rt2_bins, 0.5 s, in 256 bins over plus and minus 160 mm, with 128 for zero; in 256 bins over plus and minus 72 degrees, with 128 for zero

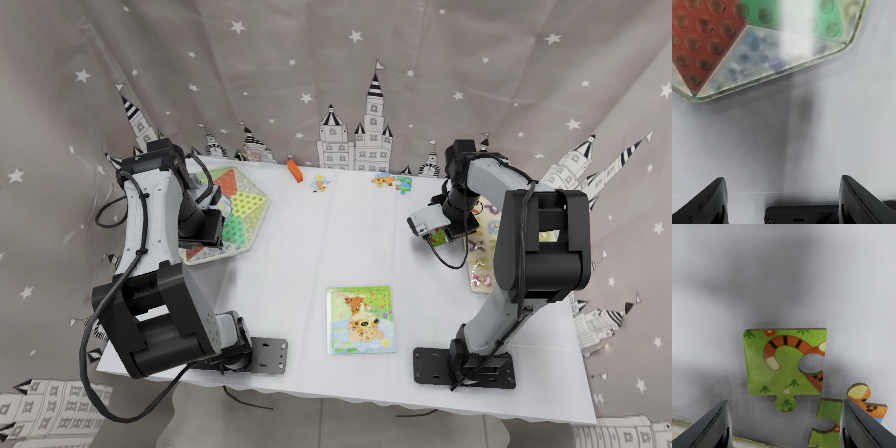R 304 -211 32, 0 -1 -100, 91 42 0, 54. L 188 305 131, -2 0 -100, 0 -100 0, 55. Camera -120 20 827, 47 3 -88, 6 -100 0

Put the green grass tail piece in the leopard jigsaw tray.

0 127 129 119 128 128 128 112 128 128 128 128 128 128 113
